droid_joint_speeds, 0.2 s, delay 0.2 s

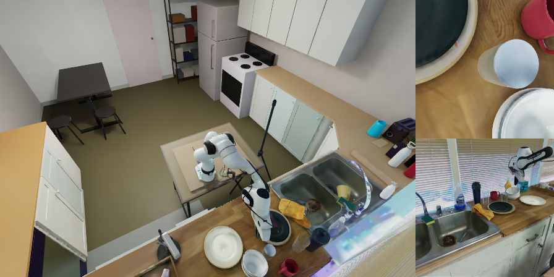R joints -10 17 9 -94 -11 130 -20, 725 -49 200, 30 -13 -95, 88 -34 33, 11. Camera 973 -524 1436, -64 34 -69, 47 88 0

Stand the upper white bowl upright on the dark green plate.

[-0.20, 0.03, 0.07, -0.06, 0.07, 0.17, -0.94, 0.57]
